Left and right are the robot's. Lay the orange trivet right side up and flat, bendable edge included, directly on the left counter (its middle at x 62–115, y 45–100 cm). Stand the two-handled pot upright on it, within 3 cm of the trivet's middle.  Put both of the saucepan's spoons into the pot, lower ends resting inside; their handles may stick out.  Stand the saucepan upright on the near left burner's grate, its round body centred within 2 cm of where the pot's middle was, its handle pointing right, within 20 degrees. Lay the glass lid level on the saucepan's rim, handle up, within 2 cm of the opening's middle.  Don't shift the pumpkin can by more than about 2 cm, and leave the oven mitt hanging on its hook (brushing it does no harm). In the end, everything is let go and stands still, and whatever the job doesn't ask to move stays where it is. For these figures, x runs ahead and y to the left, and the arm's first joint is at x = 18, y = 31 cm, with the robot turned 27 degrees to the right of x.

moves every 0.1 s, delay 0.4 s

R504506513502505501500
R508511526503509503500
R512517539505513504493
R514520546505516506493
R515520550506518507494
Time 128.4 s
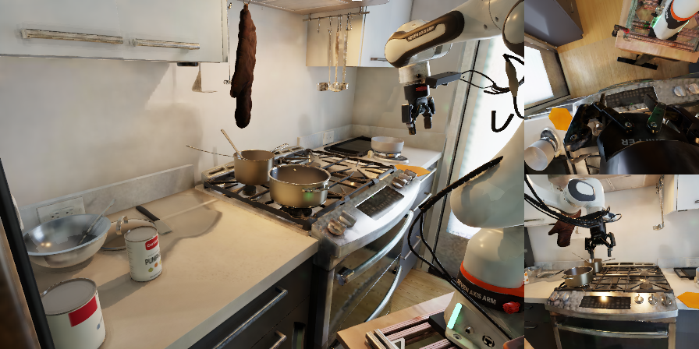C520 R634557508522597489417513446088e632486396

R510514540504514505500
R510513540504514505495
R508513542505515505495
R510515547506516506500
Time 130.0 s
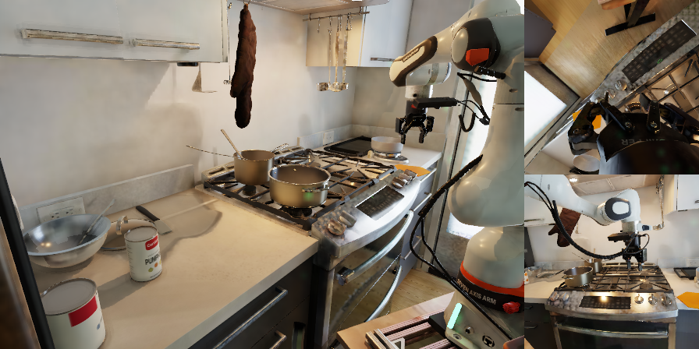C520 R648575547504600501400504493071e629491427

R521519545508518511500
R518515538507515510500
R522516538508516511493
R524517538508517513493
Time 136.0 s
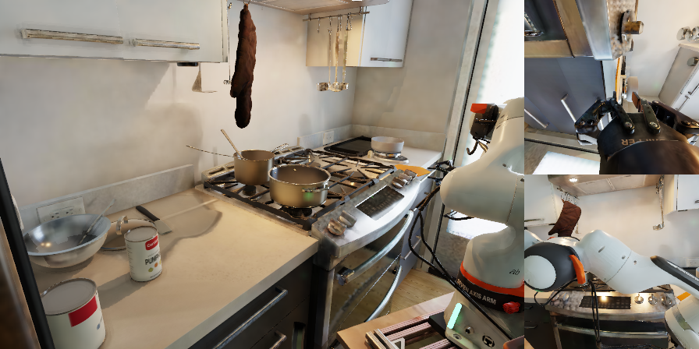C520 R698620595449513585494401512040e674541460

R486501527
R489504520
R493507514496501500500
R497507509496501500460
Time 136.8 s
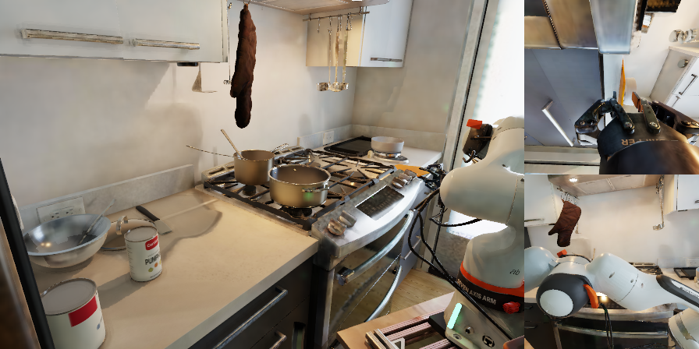C520 R693623606447502585497400501039e674555464

R498506504496501501493
R498505504496501501495
R498505504496501501495
R498505504496501501495
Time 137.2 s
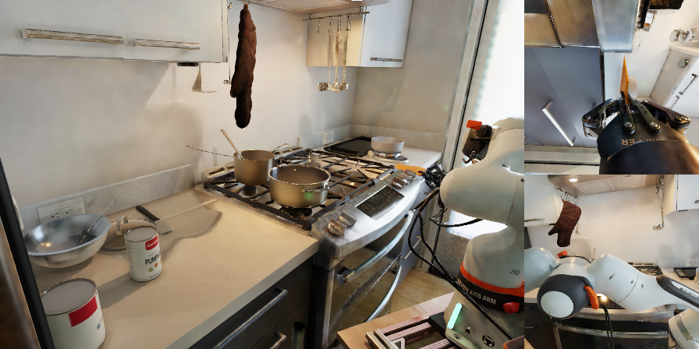C520 R693623606448502585497400501007e674556464

R498505504496501501495
R498505504496501501495
R498505504496501500495
R498505504496500500495
R498503502
R498503501
R499503500
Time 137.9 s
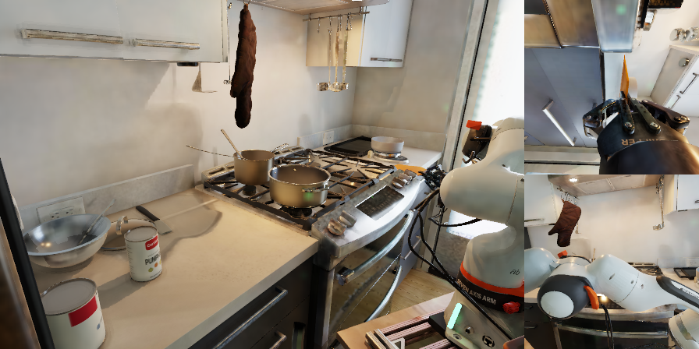C520 R693623607448503585498400502006e674556465

R499503499
R499503499
R499503499
R500495499498499498495
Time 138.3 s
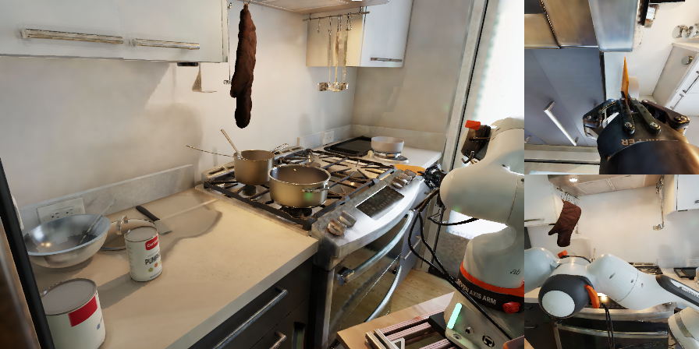C520 R693624607448504586498400503005e674556465

R502486498497498498495
R503473496495497496495
R504460494493496495495
R503446492491496494495
R501436490490495493495
R498433487489495493495
R496435484489495493495
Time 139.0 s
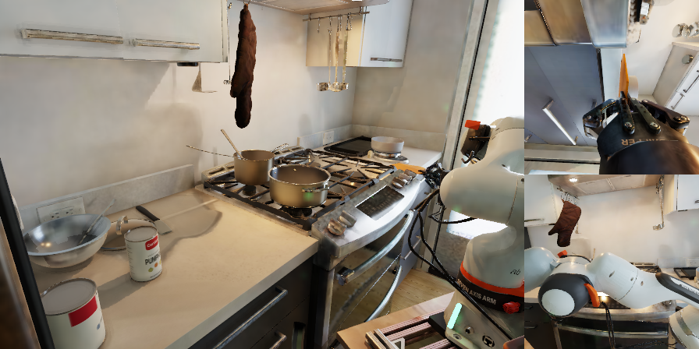C520 R694621608448505585498400505005e673555465

R495447483489496494495
R494459482490496494495
R494478483492497496495
R494492485494498497495
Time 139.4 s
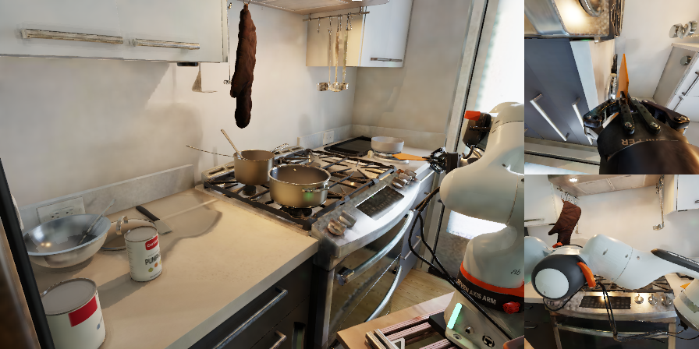C520 R697603609446513583492401511005e671545463

R494502486496499499495
R495506487497499499495
R495505488497499499495
R496501489498499498495
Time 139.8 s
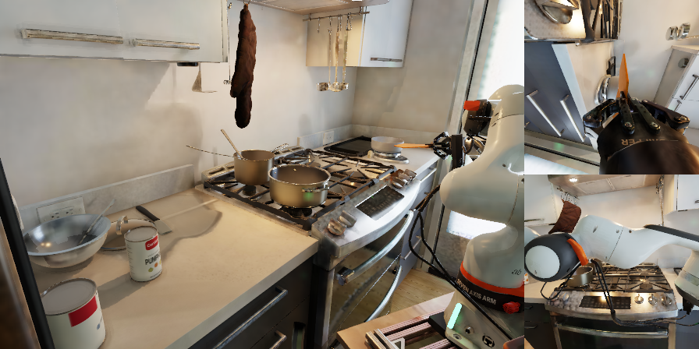C520 R697589608444521581488402517005e669536462

R496499489
R496499490
R496499490
R496499489
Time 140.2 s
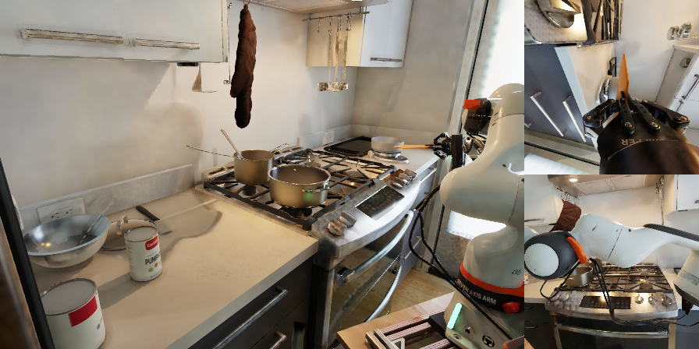C520 R696590607444522580488402518005e668535461

R496499489
R495499489
R495499489
R495499489
R496498490
R496498490
R496499490
R495501490
R495503490498498499495
R496504491
R496504491
R496503491
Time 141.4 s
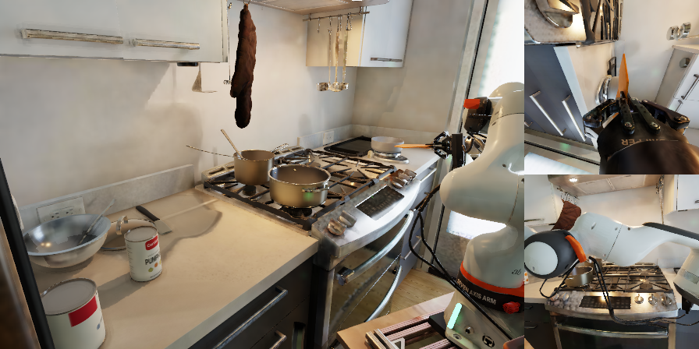C520 R696589607445522580488402518005e668534461

R496503491
R496503491
R496503491
R483501484498499498495
R471497477498499498495
R471495478
R465491476499501497495
R462489474500502497495
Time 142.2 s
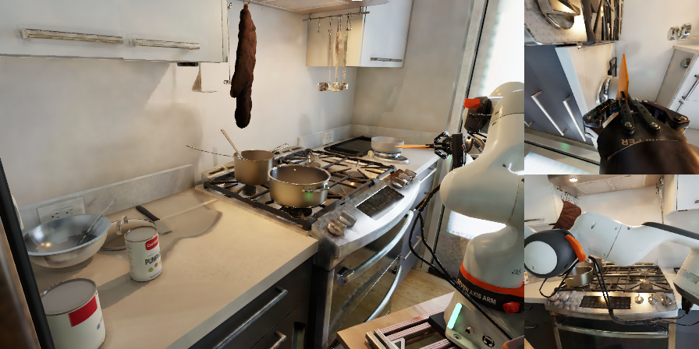C520 R696589606445523580487403519005e668533461

R457488471500503497495
R464490475501502498495
R463490473501502498495
R462490472501503498495
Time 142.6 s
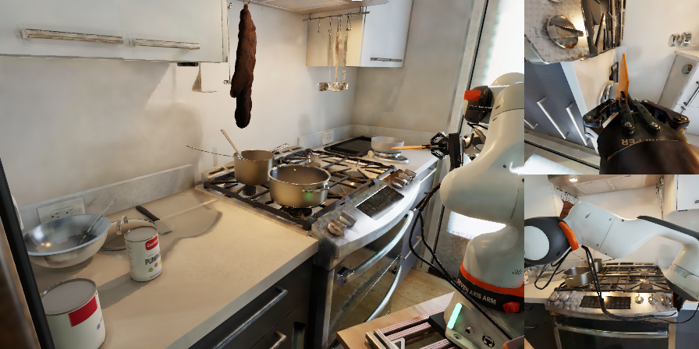C520 R689589602444526579485403521005e664525458

R459489471501503497495
R466490476501503497495
R464488475501503497495
R463487475501503497495
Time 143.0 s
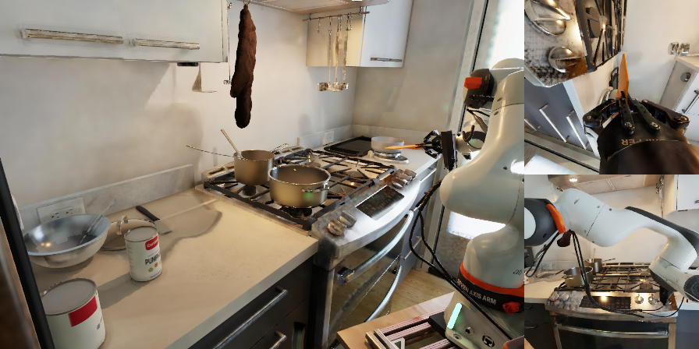C520 R678587596445528579484404522005e658515453

R459487473501503497495
R466488477502502498495
R465487477502502498495
R464487476502502497495
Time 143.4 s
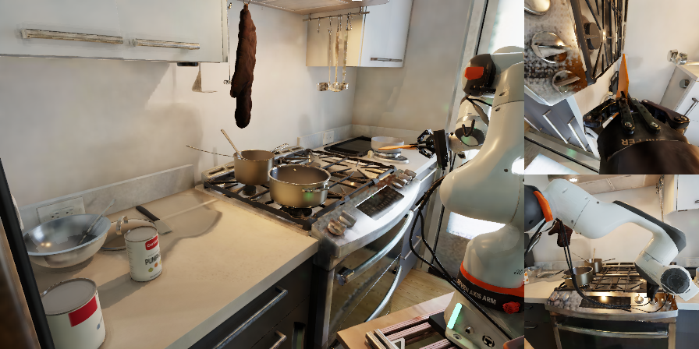C520 R668585589447530579482405524005e652507447

R461487475501502497495
R467487479501502497495
R465486478501502497495
R465485477502502497495
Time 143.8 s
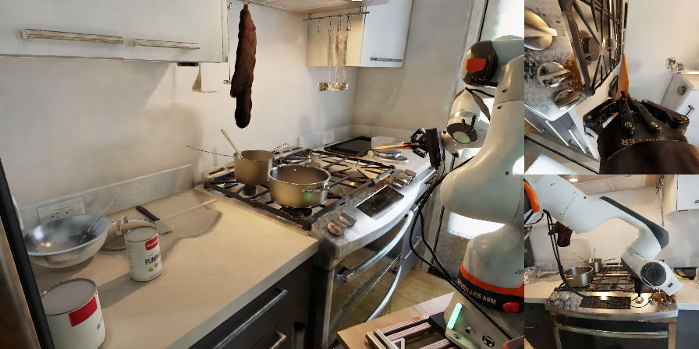C520 R657583583448531580481405524005e646500440

R461484475502501497495
R468486479502501498495
R467485478502500497495
R466484478502500497495
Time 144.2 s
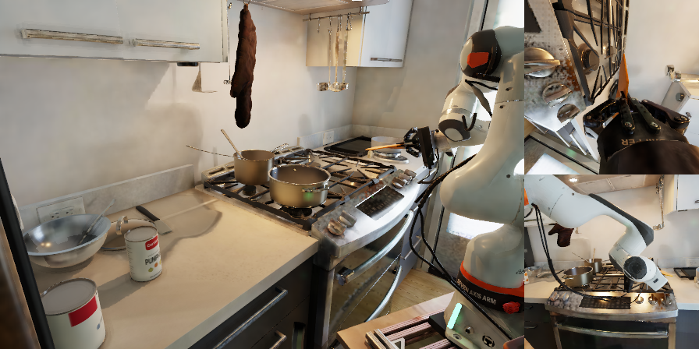C520 R647581577450533580479406526005e641495434

R462484476502500497495
R468485480
R466484479502500498495
R465484477502499498495
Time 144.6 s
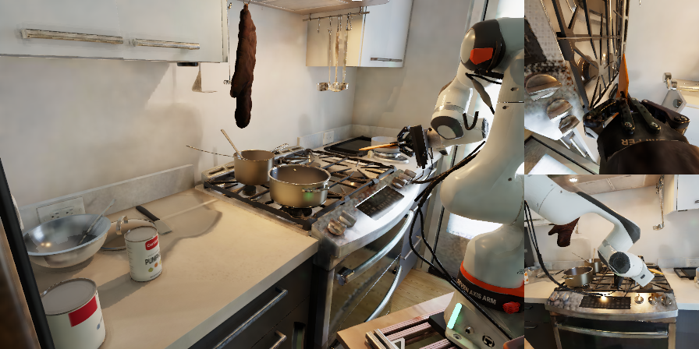C520 R637579570450535579477406526005e635491427

R462483475502499497495
R468484480502499497495
R467483479502499498495
R466482478502498498495
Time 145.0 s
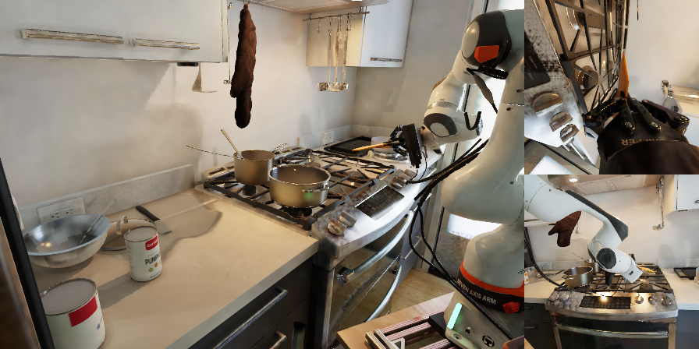C520 R627577563450536579475407527005e631489419

R462482475501498498495
R468483480
R466482479501498499495
R465481477
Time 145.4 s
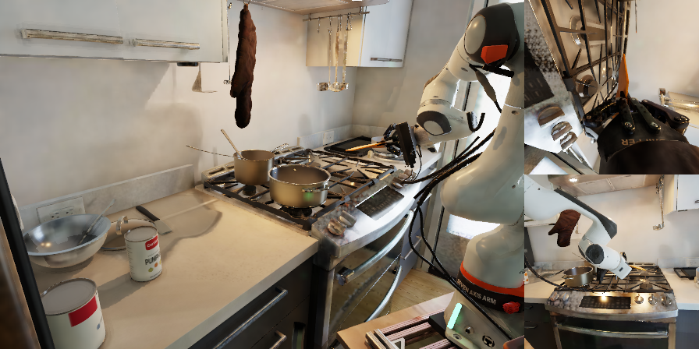C520 R617575556449538577473408527005e627487412

R462481475501498500495
R468482479
R466481478500497500495
R465480476500497501495
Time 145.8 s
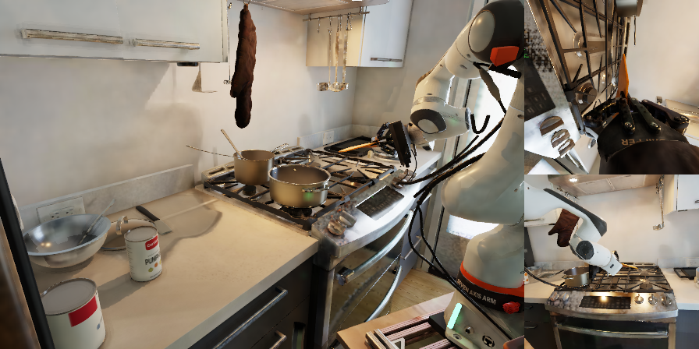C520 R608573549447539575469409526005e623486404

R461480474500496500495
R467482478500497500495
R466482476500496499495
R465482475500495499495
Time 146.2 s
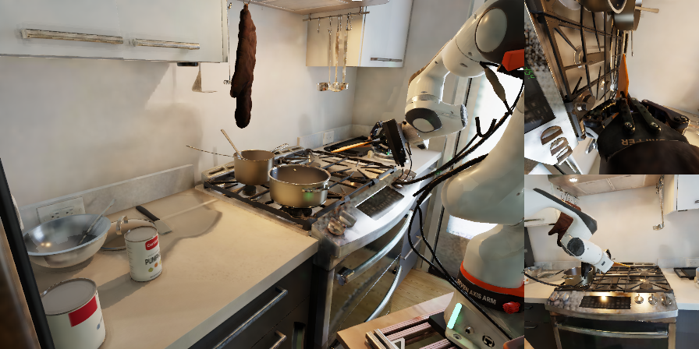C520 R598571542445540573467409526005e621486396

R461482472500494499495
R467483477500496499495
R466483476500495499495
R465482474500495499495
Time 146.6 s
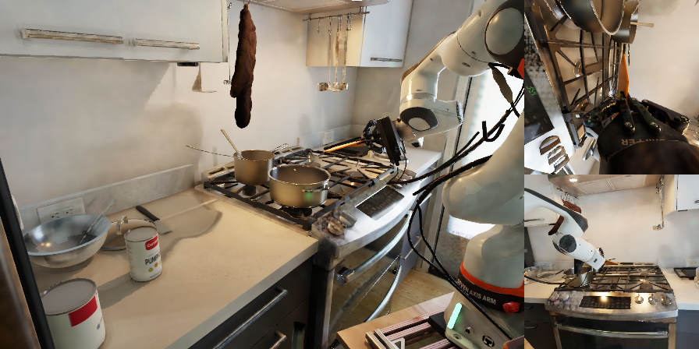C520 R589569535443541571466409525005e619487388

R461482471499494499495
R467483476500495499495
R466483475500494499495
R465482474500494499495
